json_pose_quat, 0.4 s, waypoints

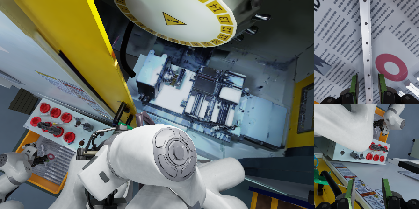R 71 170 579, 0 59 -81, -1 81 59, 44. L 41 773 -143, 0 0 -100, 41 -91 1, 33. Camera 57 -6 1084, 32 1 -95, 3 -100 0
{"right": {"position": [0.071, 0.170, 0.579], "rotation": [0.001, -0.004, 0.951, 0.309], "gripper": 0.044}, "left": {"position": [0.041, 0.773, -0.143], "rotation": [0.003, 0.978, 0.208, 0.001], "gripper": 0.033}}

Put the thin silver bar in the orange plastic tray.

{"right": {"rotation": [0.001, -0.005, 0.951, 0.309], "gripper": 0.043}, "left": {"position": [0.039, 0.772, -0.060], "rotation": [0.003, 0.979, 0.205, -0.001]}}
